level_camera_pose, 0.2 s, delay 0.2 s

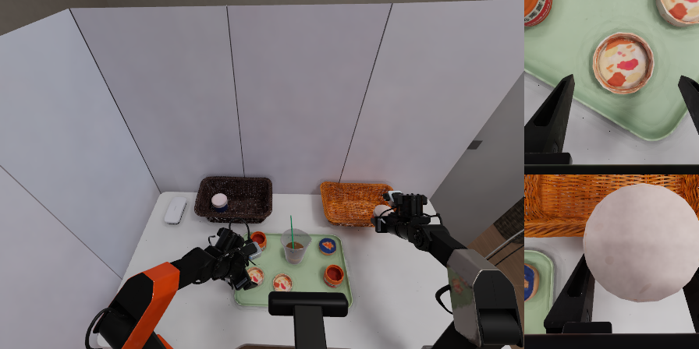R 392 716 483, 0 72 69, 100 -1 1, 60. L -61 788 336, 45 86 24, 48 -1 -88, 84. Camera 858, -2 71 70, 100 2 0
R598679371500572569600499501060 L485697334545586524548499412084

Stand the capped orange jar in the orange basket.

R602682387502573569600499497049 L485697334545586523548499412084
